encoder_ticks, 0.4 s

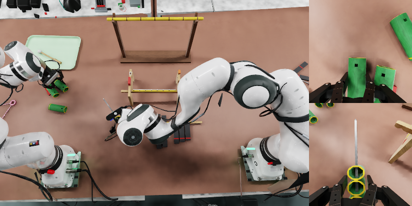R joints 41 56 49 -94 -88 129 98, 175 211 74, 41 30 -86, 57 -82 -2, 49. L joints 11 19 1 -140 -18 150 156, 437 600 20, -10 -18 -98, -78 63 -4, 40. Camera -90 16 1039, 36 1 -93, -3 -100 -2
2519,2680,2605,983,1046,3515,3164,49,2170,2259,2056,456,1845,3755,3823,40

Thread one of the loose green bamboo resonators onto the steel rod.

2519,2680,2606,983,1046,3515,3162,45,2170,2259,2056,456,1845,3755,3823,0
